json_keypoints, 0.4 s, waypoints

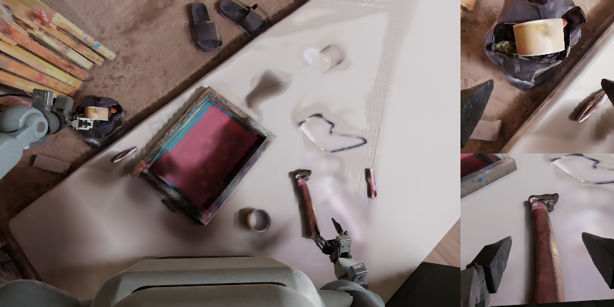R 160 -412 143, 82 11 -56, 15 -99 3, 70. L 509 440 195, 38 -5 -93, -14 -99 0, 95. Camera 146 3 1181, 24 -8 -97, -1 -100 8
{"right": {"points": [61.5, -425.1, 210.1, 153.4, -367.8, 141.8, 166.7, -456.3, 144.1]}, "left": {"points": [464.0, 446.2, 305.8, 501.0, 383.0, 194.5, 517.0, 497.4, 194.9]}}

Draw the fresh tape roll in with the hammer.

{"right": {"points": [62.8, -426.1, 210.8, 154.9, -368.7, 142.7, 168.2, -457.7, 145.1]}, "left": {"points": [463.8, 446.0, 305.7, 500.7, 382.5, 194.4, 516.9, 497.6, 194.7]}}
